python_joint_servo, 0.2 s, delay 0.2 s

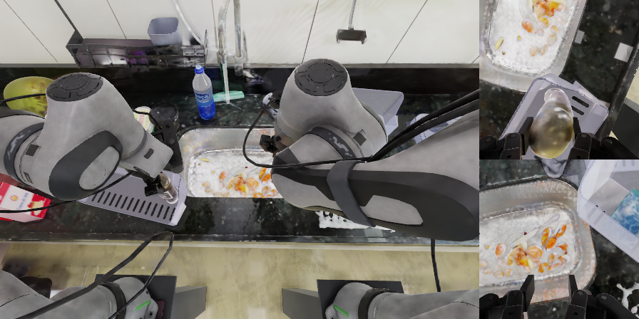R joints 16 -12 13 -157 -10 154 47, 391 -113 309, 21 -3 -98, -17 -99 -1, 44. L joints -25 -28 11 -170 9 142 49, 304 227 299, 0 0 -100, -95 -32 0, 47. Camera 74 -3 863, 47 2 -88, 2 -100 -1
right.servo_j([0.279, -0.213, 0.231, -2.735, -0.177, 2.687, 0.822])
right.gripper.move(0.044)
left.servo_j([-0.430, -0.497, 0.198, -2.965, 0.155, 2.472, 0.850])
left.gripper.move(0.047)

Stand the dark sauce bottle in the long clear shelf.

left.servo_j([-0.424, -0.484, 0.198, -2.960, 0.161, 2.478, 0.849])
left.gripper.move(0.008)
